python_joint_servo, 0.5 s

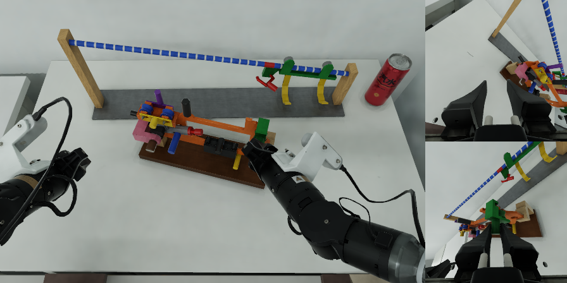R joints 54 74 -34 87 -30 -14, 282 -79 184, 82 31 -48, -16 -69 -71, 15. L joints -8 50 -32 -4 33 -44, 246 262 174, 67 -9 -74, 43 -77 48, 37. Camera -4 -7 705, 50 2 -87, 1 -100 -1
right.servo_j([0.950, 1.295, -0.596, 1.510, -0.520, -0.249])
right.gripper.move(0.015)
left.servo_j([-0.134, 0.878, -0.554, -0.073, 0.577, -0.762])
left.gripper.move(0.037)

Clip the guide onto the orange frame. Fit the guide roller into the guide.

right.servo_j([0.973, 1.344, -0.636, 1.504, -0.538, -0.225])
right.gripper.move(0.000)
left.gripper.move(0.038)
